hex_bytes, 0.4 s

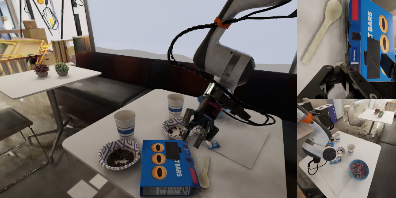R 139 371 453, -55 70 -46, -78 -62 0, 54. Camera 444, -1 42 91, 100 1 0

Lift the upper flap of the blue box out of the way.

8008008007F87EF7FE5F7
